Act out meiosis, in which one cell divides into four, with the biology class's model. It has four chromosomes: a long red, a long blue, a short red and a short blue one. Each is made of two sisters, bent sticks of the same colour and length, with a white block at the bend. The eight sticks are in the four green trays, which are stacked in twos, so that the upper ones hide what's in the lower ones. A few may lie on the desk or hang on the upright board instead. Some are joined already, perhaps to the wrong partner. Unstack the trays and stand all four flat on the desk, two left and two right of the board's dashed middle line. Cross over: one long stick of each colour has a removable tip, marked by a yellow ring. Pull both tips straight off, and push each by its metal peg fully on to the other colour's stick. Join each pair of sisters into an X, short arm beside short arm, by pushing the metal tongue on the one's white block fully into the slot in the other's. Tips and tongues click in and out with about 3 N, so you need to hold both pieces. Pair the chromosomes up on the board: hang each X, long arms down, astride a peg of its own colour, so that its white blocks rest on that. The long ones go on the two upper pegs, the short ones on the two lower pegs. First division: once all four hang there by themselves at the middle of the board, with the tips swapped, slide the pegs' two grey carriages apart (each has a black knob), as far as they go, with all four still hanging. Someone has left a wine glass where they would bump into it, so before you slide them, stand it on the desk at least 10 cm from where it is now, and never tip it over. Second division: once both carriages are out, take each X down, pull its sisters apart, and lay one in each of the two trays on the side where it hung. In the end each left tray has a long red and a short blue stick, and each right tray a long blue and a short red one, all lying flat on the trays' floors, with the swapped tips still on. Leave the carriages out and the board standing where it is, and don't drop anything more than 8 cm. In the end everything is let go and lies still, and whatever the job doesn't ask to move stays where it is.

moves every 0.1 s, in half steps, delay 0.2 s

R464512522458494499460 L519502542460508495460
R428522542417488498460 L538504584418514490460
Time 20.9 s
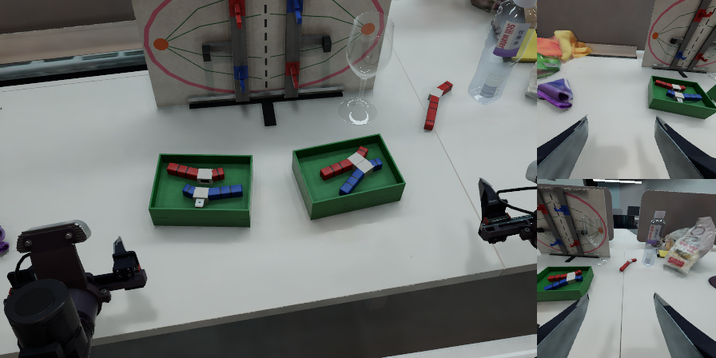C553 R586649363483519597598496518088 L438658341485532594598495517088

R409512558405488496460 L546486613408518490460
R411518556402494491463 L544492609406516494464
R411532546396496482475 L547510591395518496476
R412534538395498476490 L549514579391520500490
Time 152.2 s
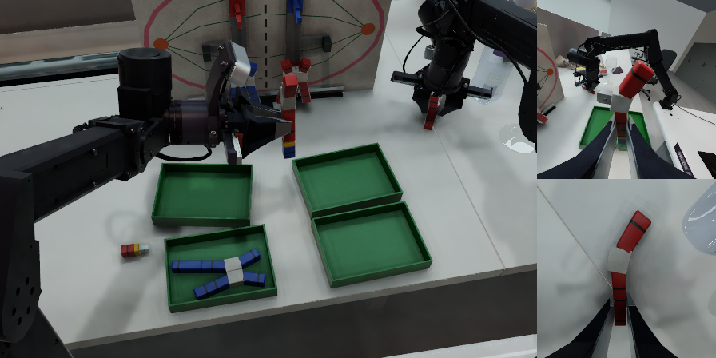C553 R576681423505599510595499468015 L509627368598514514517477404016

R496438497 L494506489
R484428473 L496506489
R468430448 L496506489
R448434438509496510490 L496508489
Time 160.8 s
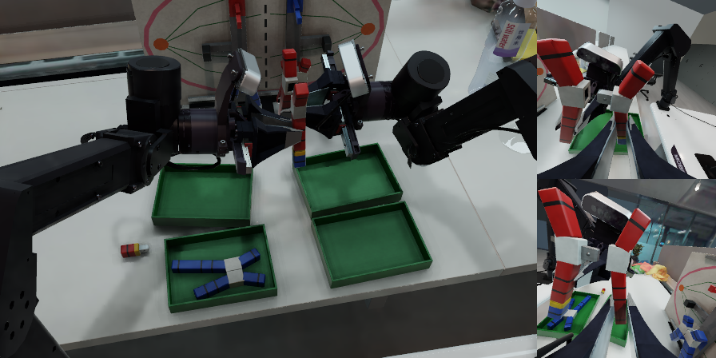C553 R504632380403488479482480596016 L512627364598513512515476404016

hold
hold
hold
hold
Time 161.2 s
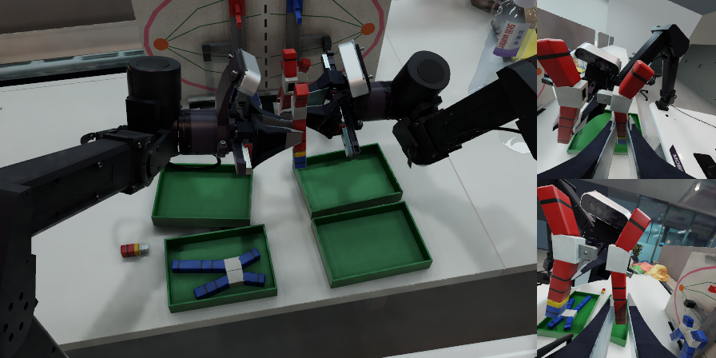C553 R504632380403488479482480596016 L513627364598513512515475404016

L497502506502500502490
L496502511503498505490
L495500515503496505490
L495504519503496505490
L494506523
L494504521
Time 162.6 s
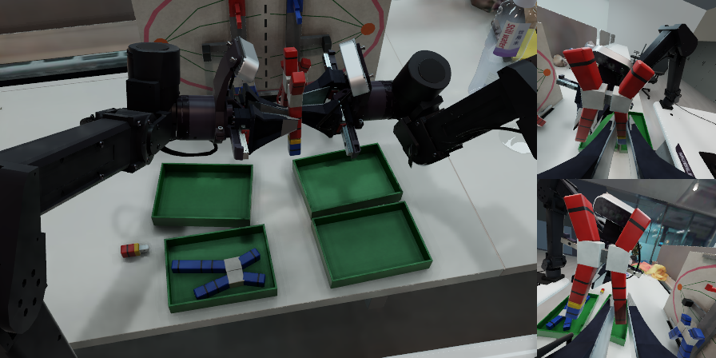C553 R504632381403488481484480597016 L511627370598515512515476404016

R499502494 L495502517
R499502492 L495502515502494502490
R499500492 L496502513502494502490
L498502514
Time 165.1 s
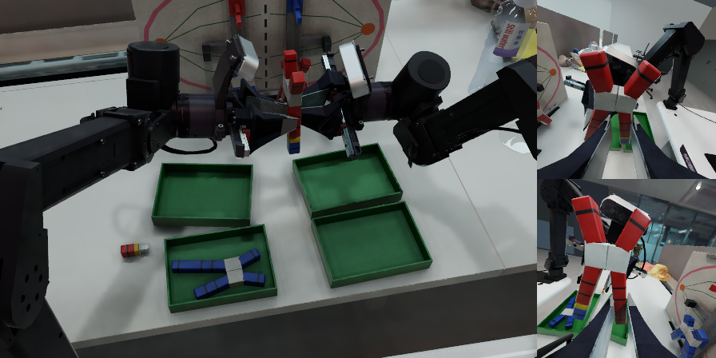C553 R504632380403489479481480596016 L511628372597517515519478404028

R501498506 L502496490
R501498506 L501496492
R499498506 L501496492
R499498506 L466496486
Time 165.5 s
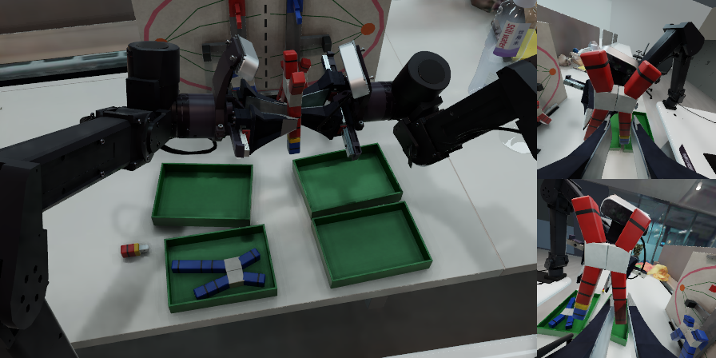C553 R504632380403489479481480596016 L511628372597517515519477404028

R501500506 L430498482
R501498508 L448500483
R500498510 L485504483498506498500
R500498510498506500490 L508480489513510496540
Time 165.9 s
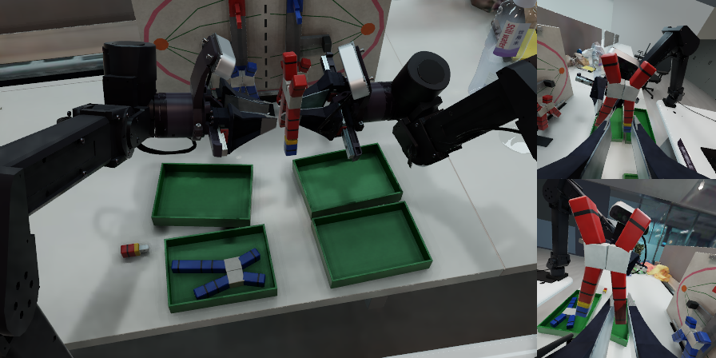C553 R504632379403489477480479596016 L501628372597518518522478405029

R500498510498506500490 L506462501525510496540
R501500508 L505452507533510496525
R501502504 L505454507531510495506
L504472501521508497500
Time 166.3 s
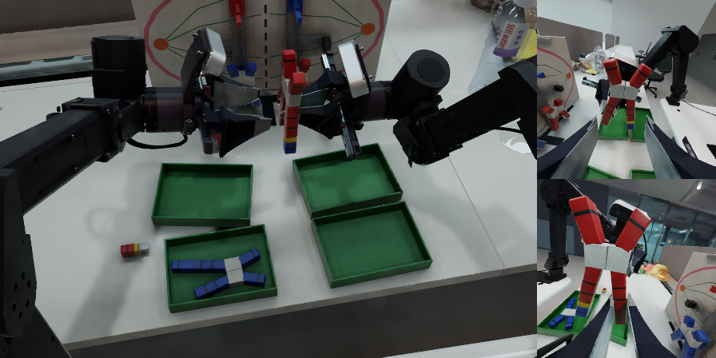C553 R504632380403489479482480596016 L501622374597515519520490403067

L505484497511508498500
L505498493503508496500
L506500491501508496500
L506502491498508498500
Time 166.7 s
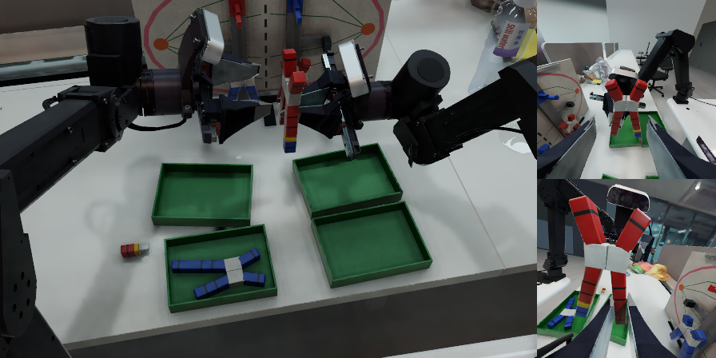C553 R504632380403489480482480596016 L501618375597513519519502402067

L504506489496508497500
L504506489496506497500
L506504489496506497500
L503502492496504497500
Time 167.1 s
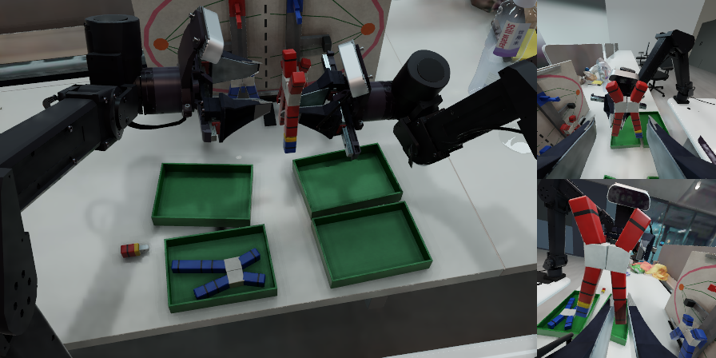C553 R504632380403489480482480596016 L501618375598512518518502402067

L503502494
L503502496
hold
hold
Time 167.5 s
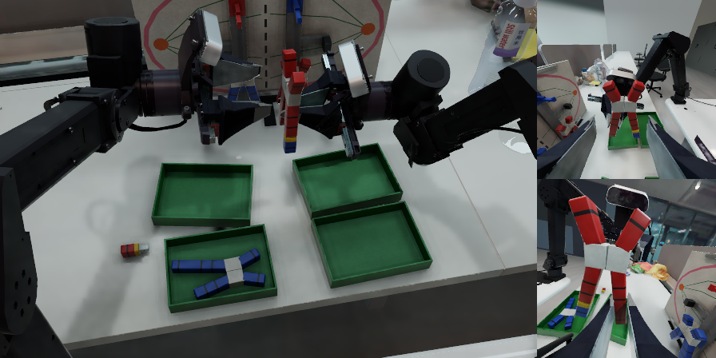C553 R504632380403489480482480596016 L502618374598511517517500401067

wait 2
L518500501501504504500
L538502504505508507500
L546502506503506507500
L543504509
L525502510
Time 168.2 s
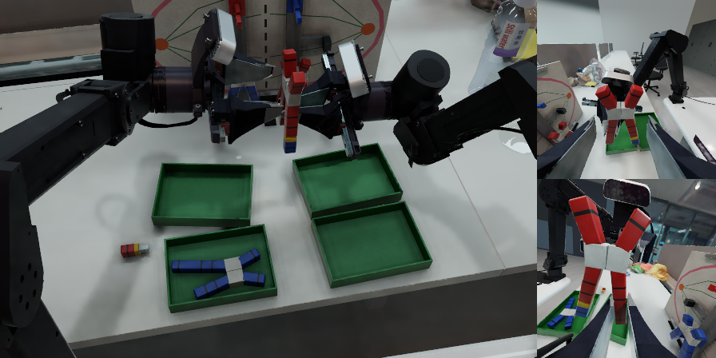C553 R504632380403489480482480596016 L509619374598514512512501401067

L509498510
L499496508
L497496508
L497498508502496500460
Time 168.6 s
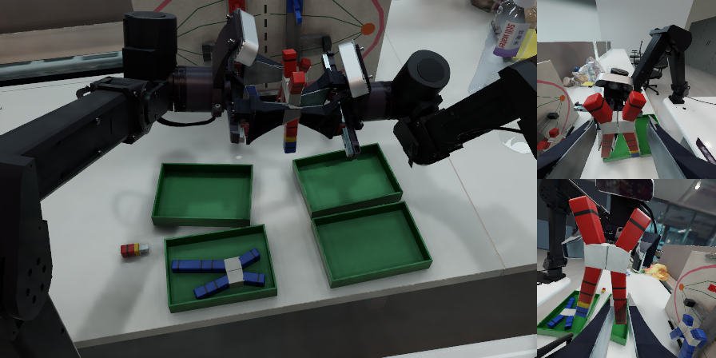C553 R504632380403489480482480596016 L511619374598514511511501401067

L497498508502496500460
L497498504502498500460
L498498500502500500460
L500498500502500500460
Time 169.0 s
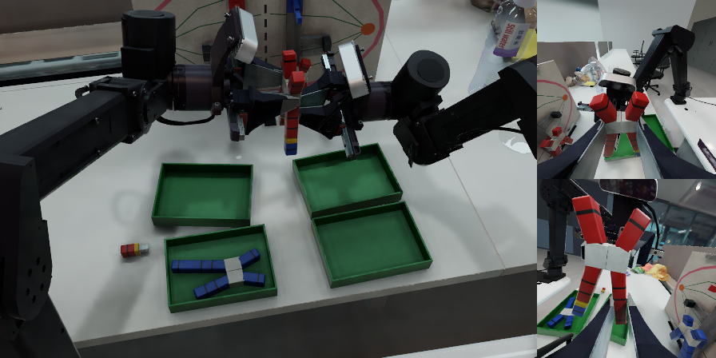C553 R504632380403489479482479596016 L511619375598514513513501401042

L500500500502500500460
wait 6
R500498500498500500514
R500498500498500500514
R500500500500500500511
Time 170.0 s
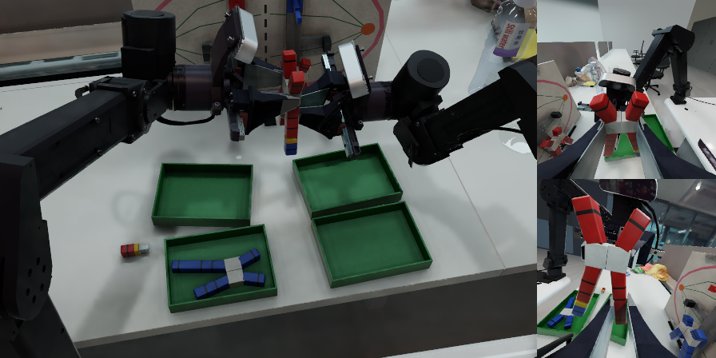C553 R504632380403489480482480596017 L511619375598514513513502401042

R499502496
R499502496
hold
hold
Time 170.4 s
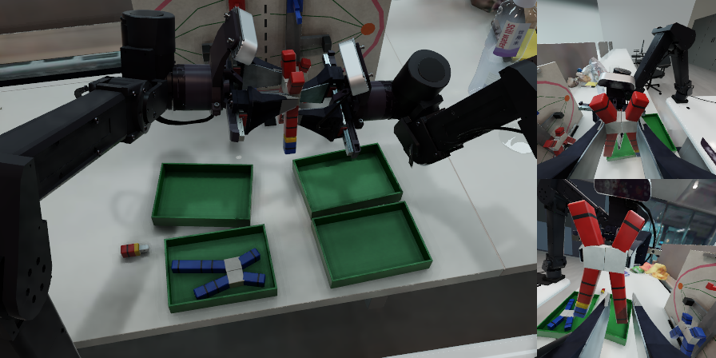C553 R504632381403489481483481597028 L511619375598515513513503401042

hold
hold
R534500504
R567500511
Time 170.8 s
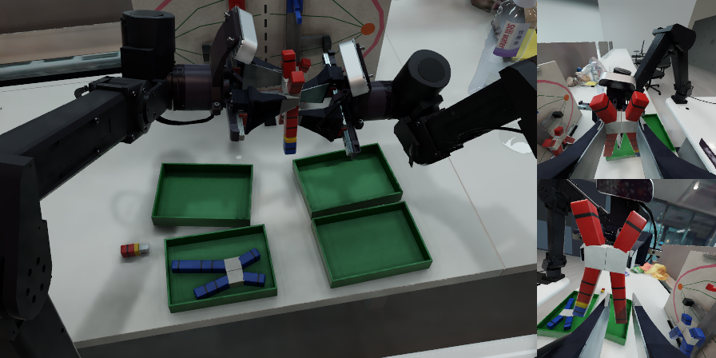C553 R505632380403489480482480596028 L511619375598515513513502401042

R565498511 L484498536500462512490
R542498505 L467498572500424522490
R515504496 L455494598502398523490
R504506499 L450496601504392515490
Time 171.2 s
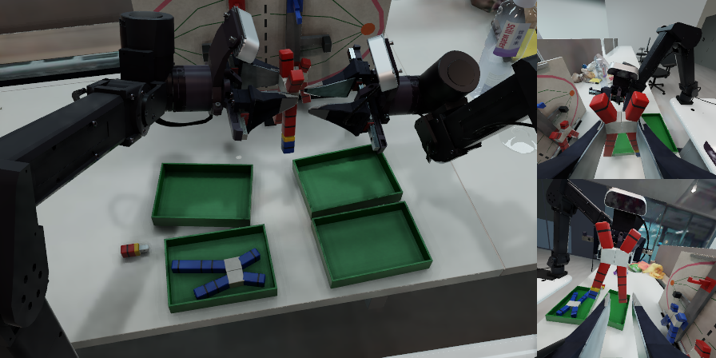C553 R515631382403489480483478596028 L507619383589523540540505409042

R500506500 L446498602506388503490
R500506500 L440492601511386496490
R500506500 L438486601516386487490
R500506500 L437488597519386481490
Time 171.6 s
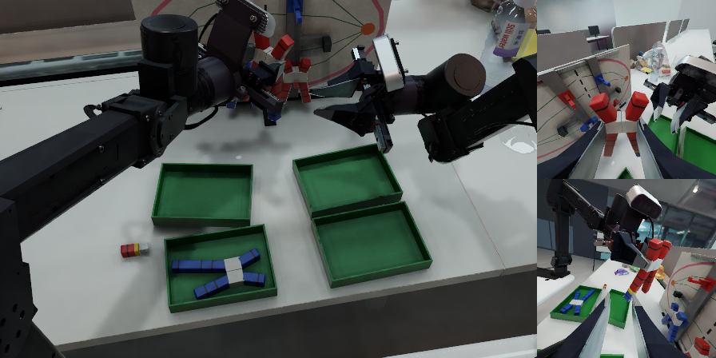C553 R515631382403489480483479596028 L500620399549525583584510447042

L445482574520408479490
L453478551519428481490
L469480527515460486490
L482486509507480493490
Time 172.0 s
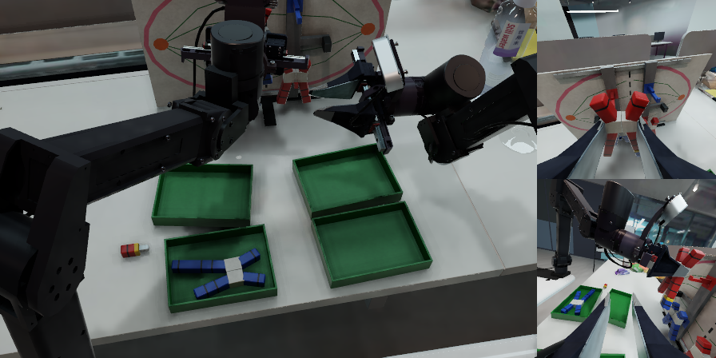C553 R515632382403489480482480596028 L492620413497515599600505502042

L491488503505492497490
L494490501502494498490
L496494501
L496494501
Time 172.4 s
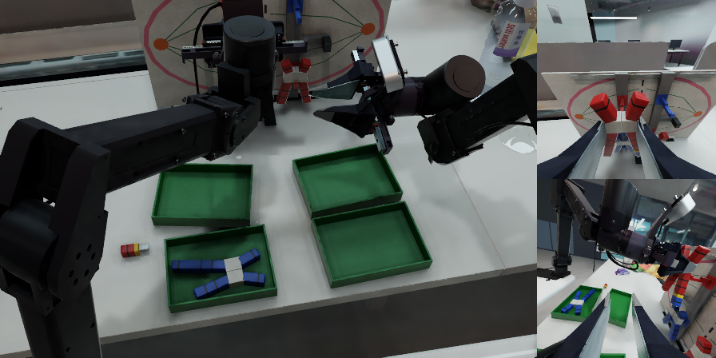C553 R515632382403489480482480596028 L491619414491512599600502509042

L498498502
hold
hold
hold
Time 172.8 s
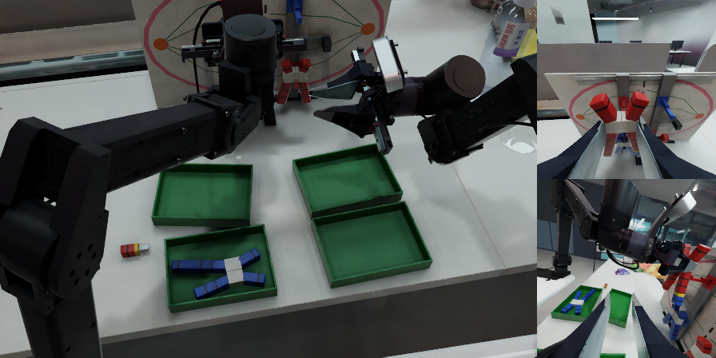C553 R515632382403489480482480596028 L490619415489512599599502511042

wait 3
L497496516502502500490
L495494530
L495494540
L495498542
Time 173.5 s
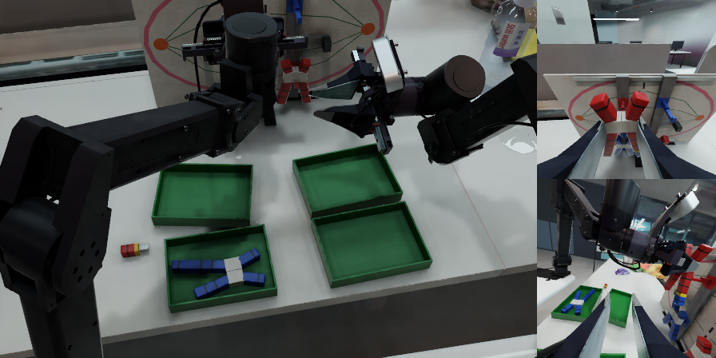C553 R515632382403489480482480596028 L490618417489511599599501511042

L498502536
L499506532
L501504518
L501504506
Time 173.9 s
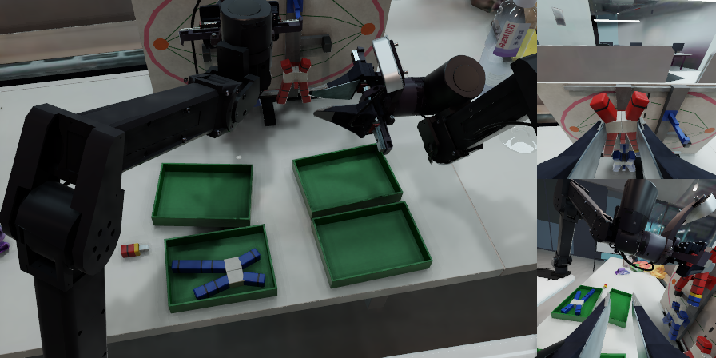C553 R515632382403489480482480596028 L489617425488510599599500512042

hold
hold
hold
L502510500499504504490
L502520498501504506490
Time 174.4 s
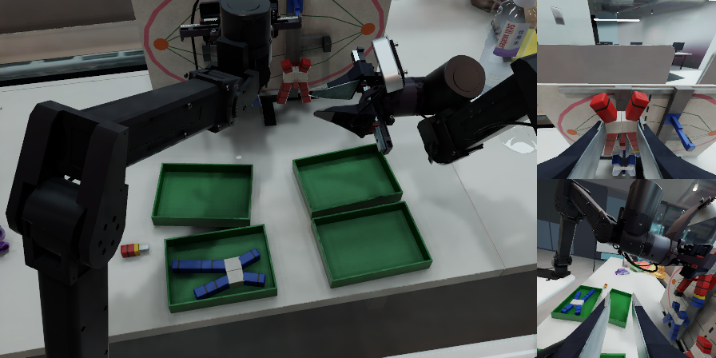C553 R515632382403489480482480596028 L489618425489511599599501511042

L500526500
L500526500
L500514500
L500504500
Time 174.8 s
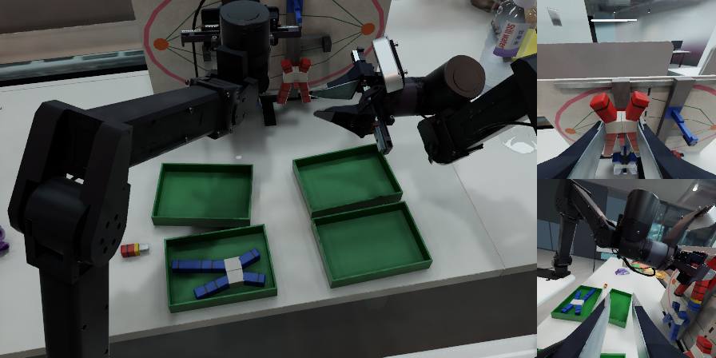C553 R515632382403489480482480596028 L489622425490510599599503510042

L500500500500500500524
L500502500500500500524
L500502500500500500520
hold
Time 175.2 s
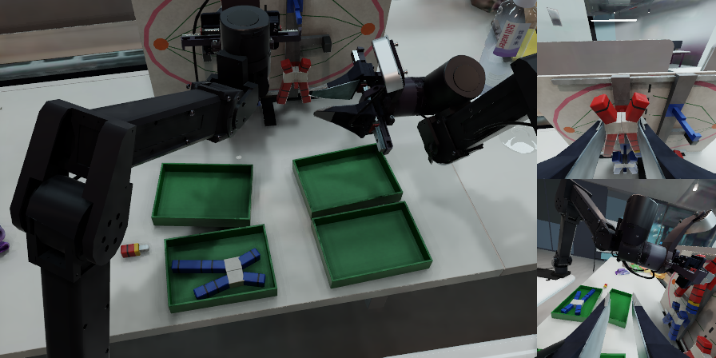C553 R515632382403489480482480596028 L489622425490510599599503510061

hold
hold
L500504500
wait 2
L503504470
L504506440
L497506420492502513466
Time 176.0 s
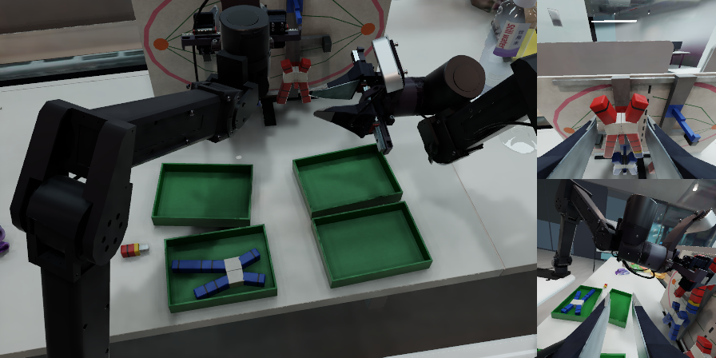C553 R515632382403489480482480596028 L489625422491512599600504509064

L482504418486504524466
L456532415463508550479
L442560413445512572500
L435578408432522578500
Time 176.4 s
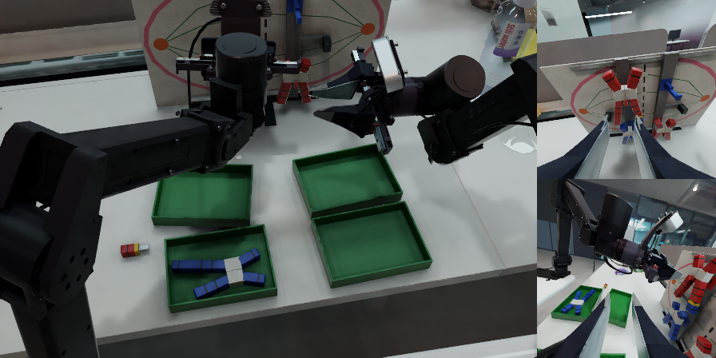C553 R515632382403489480482480596028 L486627408492521597598520504031

L429586405426528577500
L430588401421536570500
L430588399419540561500
L430584397419544549500
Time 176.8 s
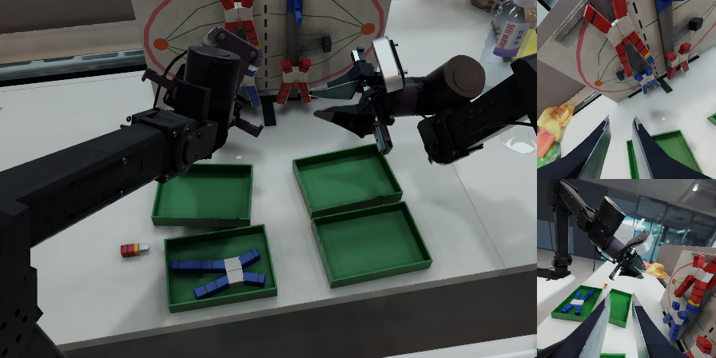C553 R515632382403489480482480596028 L471643388488562578574558465031

L430578397420546539500
L431576395420550527500
L433576393420552519500
L437576394422552507500
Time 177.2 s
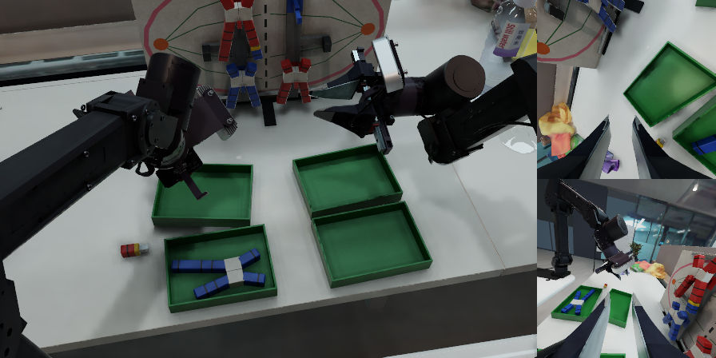C553 R515632382403489480482480596028 L459655372488587547548547426031

L441574397426550495500
L457554420443538490500
L474536441459530491500
L491514468479518492500
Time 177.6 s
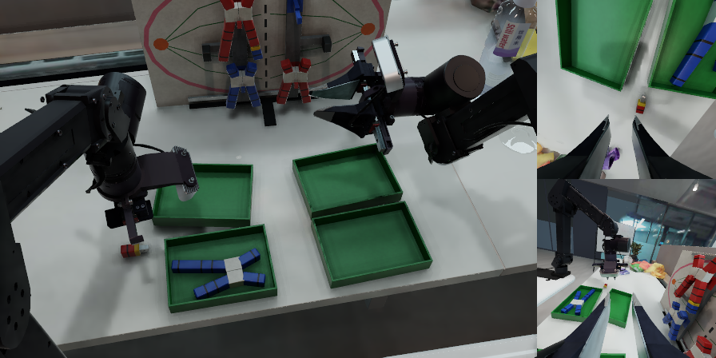C553 R515632382403489480482480596028 L446669354496600504523505403031

L499504482490508496500
L504498490
L504498490
L504498490
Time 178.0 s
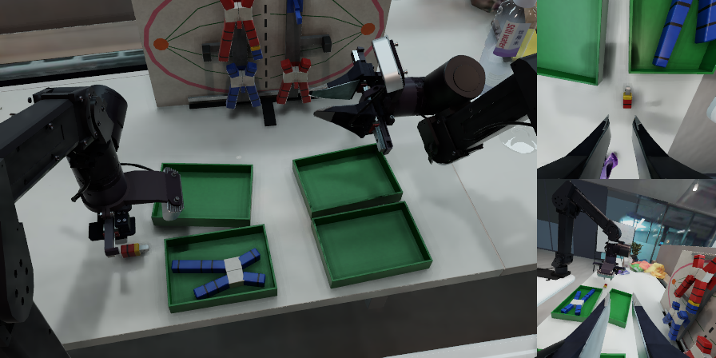C553 R515632382403489480482480596028 L446670352498600500517500402031

L504498490
L503498494
hold
hold
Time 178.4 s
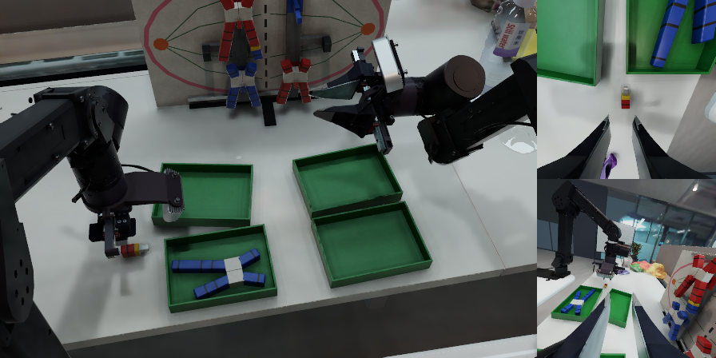C553 R515632382403489480482480596028 L446670351498600498517498401031

hold
hold
R488512486452500494526 L500520498
R477526470405502486526 L499538496500504500500
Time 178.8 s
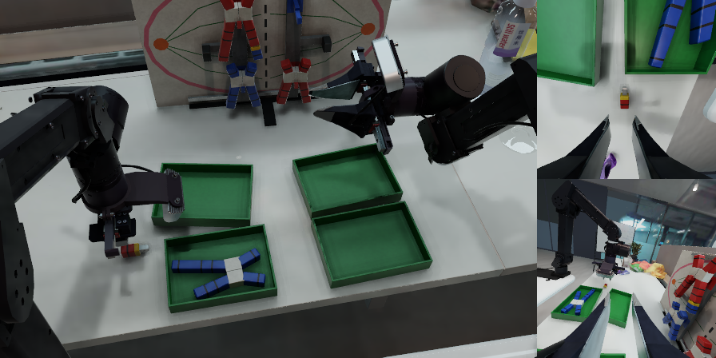C553 R515632382403489480482480596028 L446670351498600498517498401031

R469530458380502478514 L498544498
R468526460376504475500 L498542502
R470530462377508471500 L497538504
R468534462380510467500 L500538502
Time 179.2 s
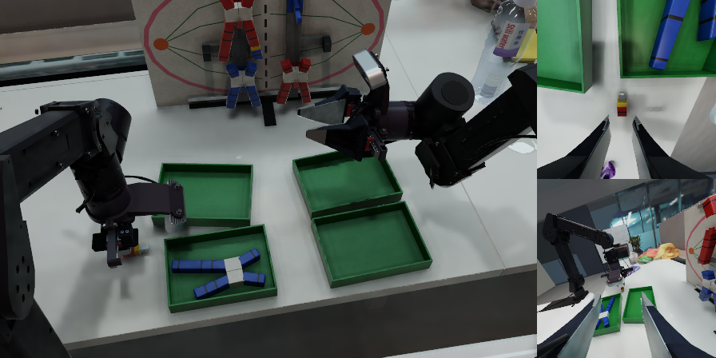C553 R510638375401491489486546588053 L446677350498600498515498401031

R468536460382514464500 L500524502
R471540458385518460500 L498512502
R473542457390522457500 L498506502500500500470
R473544457392524453500 L498506500500500500470
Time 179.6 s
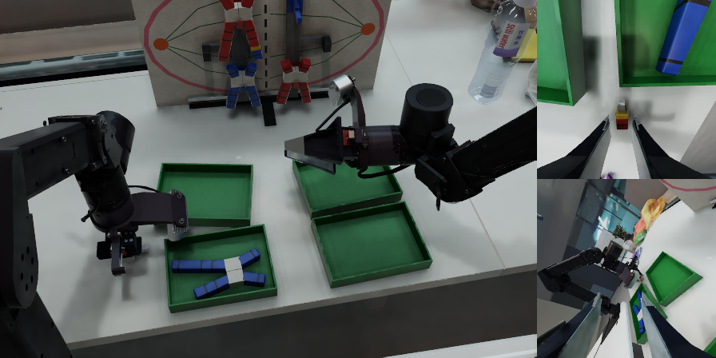C553 R504644368400510500509594532053 L446681350498600498515499401031

R473542457399528450500 L498506498500500500484
R475540455406532447500 L498504498498500500486
R477540454412538444500 L496470497498498500486
R478540452419540441500 L494434497498498500486
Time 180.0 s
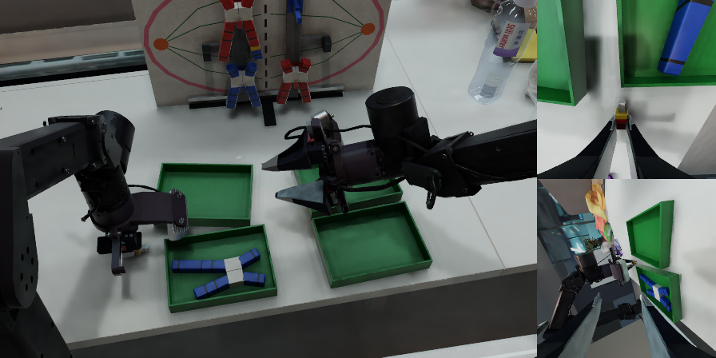C553 R499653360409542501539586467053 L446681351499600499515499401016

R480540452428544437500 L466420496500486500490
R482544450434548434500 L439426490500474500490
R484546449445552430500 L449458487498480502490
R486544449453552429500 L479480492498492500490
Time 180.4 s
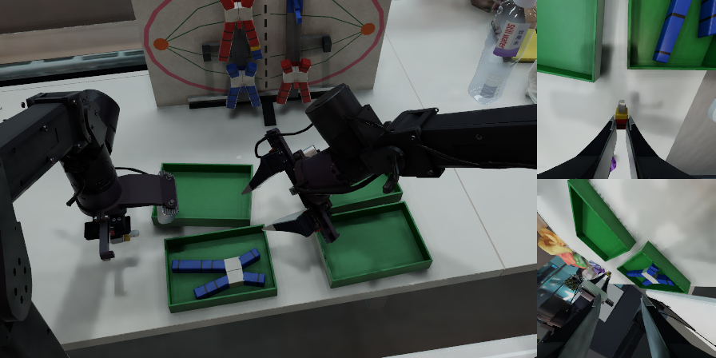C553 R492661351436577498548537420053 L439668350499600499525499403016

R490542454467550431500 L497492495
R494538454477550433500 L498494500
R500526464486536449500 L500496500
R506516475490526466500 L500496500
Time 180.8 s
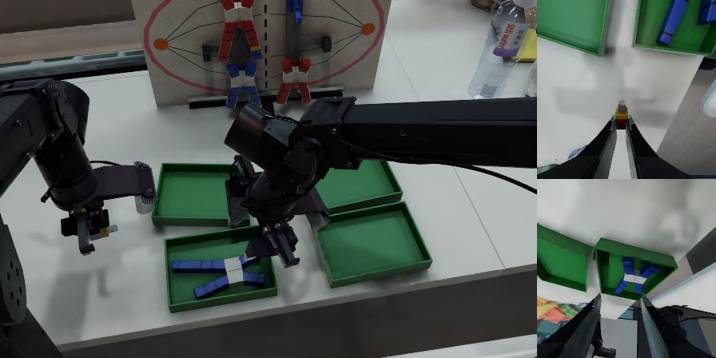C553 R488667344468595497532507405053 L437667350499600498527498404016

R510506490493514483500 L500496500
R507502495497506491500 L500496500
R505498495 L500496500
R503498494
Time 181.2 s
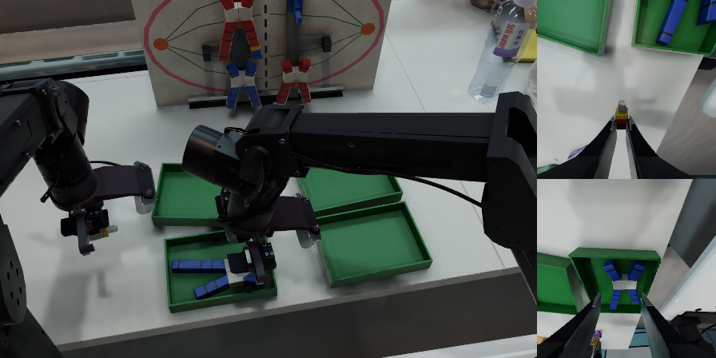C553 R489670342482598497521501402053 L437667350499600498527498404016

R501496492
R501496492
R501498494
hold
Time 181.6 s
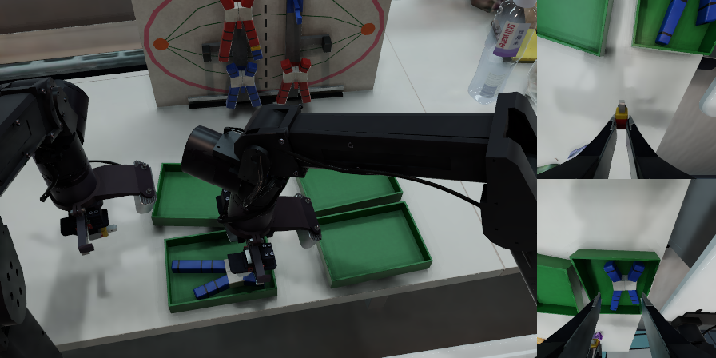C553 R489669341482598497521501402053 L437666350499600498527498404016

hold
hold
hold
hold
R492508497497500504500
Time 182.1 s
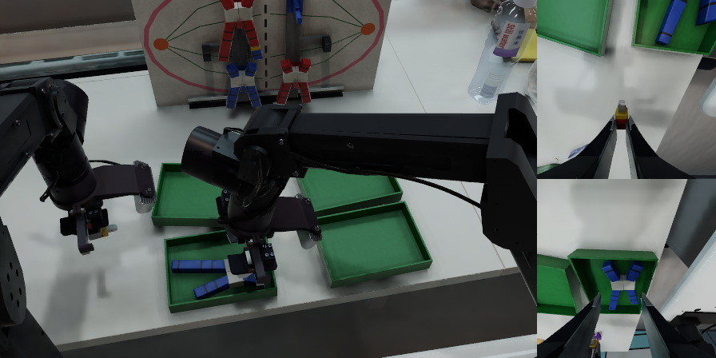C553 R489669341482598496521500402053 L437666350499600498527498404016

R485520493497500506500
R483532493
R487538496
R492542499
R496542501
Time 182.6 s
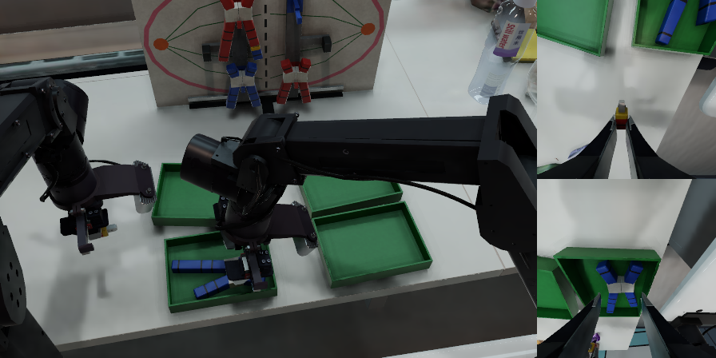C553 R487675340481598494522499402053 L437666350499600498527498404016

R498528502
R496512501
R496502501500500502460
R498502502500500502460
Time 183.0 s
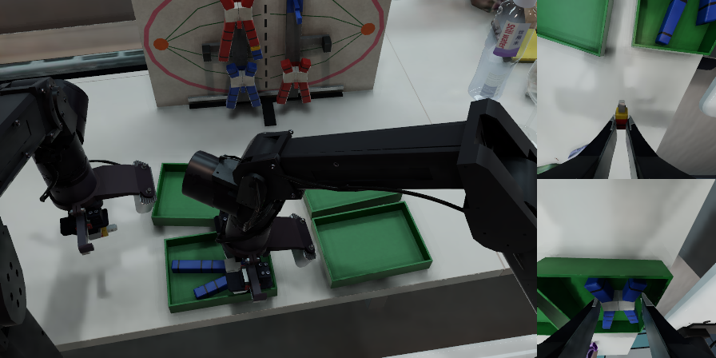C553 R487679339480598495522499402053 L437666350499600498527498404016

R498502502500500502460
R498502502500500502460
R498502502500500502460
hold
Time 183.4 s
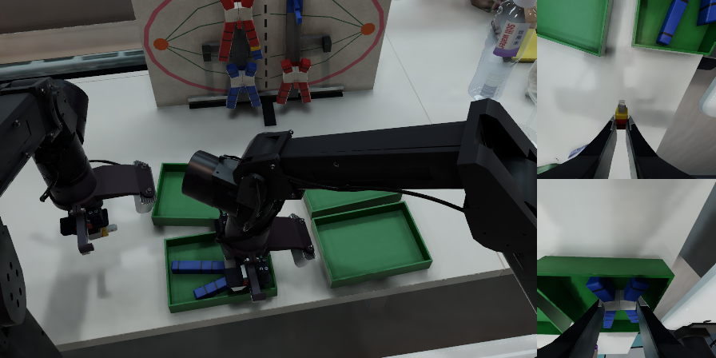C553 R487679339480598494522499402041 L437666350499600498527498404016

hold
R500468502502498502490
R500434502501494504490
R508420512503470517490
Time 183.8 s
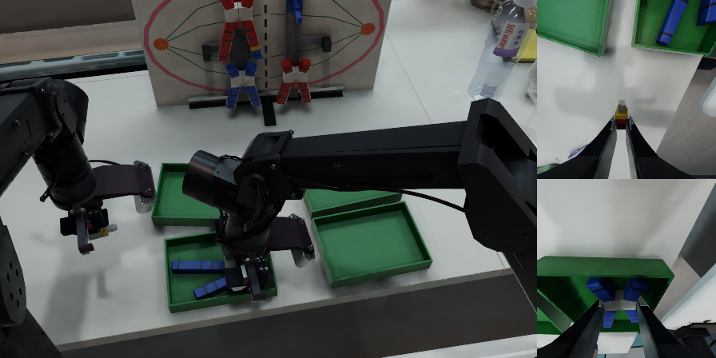C553 R487678340480598494522499402041 L437666350499600498527498404016

R515424521507448532490
R521442530515428541490
R517450531523418546490
R513446531534414552490
